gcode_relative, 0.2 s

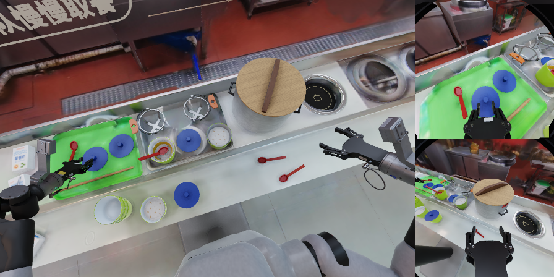R 262 -433 264, 76 30 -57, 38 -92 3, 70. L 518 420 64, 56 -32 -76, -50 -87 0, 36. Camera 187 4 845, 32 -11 -94, -31 -95 0

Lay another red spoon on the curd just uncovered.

T2 G91 G1 X0.0 Y0.0 Z0.0 A0.0 B0.0 C0.0 S35.9
